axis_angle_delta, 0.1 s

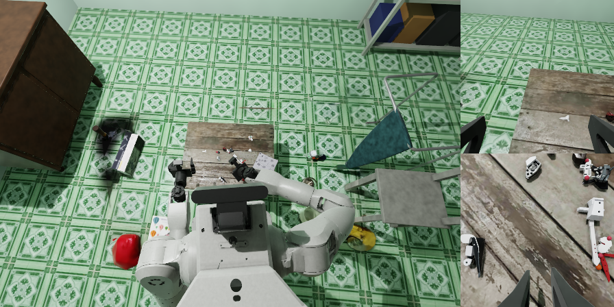R 427 -47 74, 40 36 -84, 64 -77 -3, 19. L 454 238 258, 94 -3 -35, -3 -100 0, 89. Camera 60 -3 1391, 34 -1 -94, -8 -100 -1

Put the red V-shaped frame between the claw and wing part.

right position: 1.3 -3.3 0.0; rotation: -0.91 -0.40 0.11 1.6; gripper: 1.8
left position: 0.0 0.0 0.0; gripper: 8.9
